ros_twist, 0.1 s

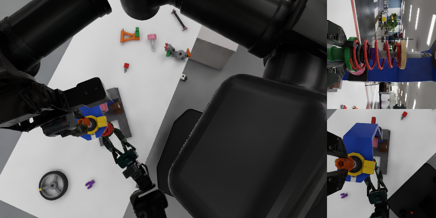R 402 43 381, 0 -1 -100, -70 71 -1, 22. L 397 48 115, 86 -51 1, -51 -86 0, 26. Camera 161 16 958, 7 -16 -98, -93 -38 0

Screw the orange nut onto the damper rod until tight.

right_twist: {linear: {x: 0.000, y: 0.000, z: 0.000}, angular: {x: 0.00, y: 0.00, z: 0.00}}
right_gripper: {position: 0.000}
left_twist: {linear: {x: 0.000, y: 0.000, z: 0.000}, angular: {x: 0.00, y: 0.00, z: 0.00}}
left_gripper: {position: 0.000}
